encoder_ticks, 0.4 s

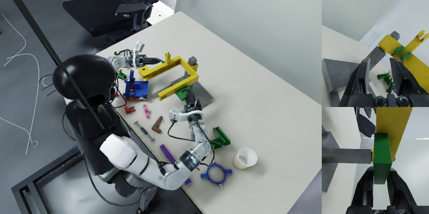R joints -34 -45 -1 8 -25 -51 25, 337 -90 201, 54 84 -1, 0 1 100, 16. L joints -43 19 38 7 -32 65 -54, 371 134 182, 66 -73 17, -63 -40 67, 30. Camera -35 -357 824, 34 40 -85, 76 -65 0
1657,1540,2032,2137,1767,1462,2337,16,1563,2268,2479,2123,1687,2786,1431,30

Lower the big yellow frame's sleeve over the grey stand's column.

1667,1546,2034,2134,1758,1465,2334,0,1563,2268,2479,2123,1687,2786,1431,31
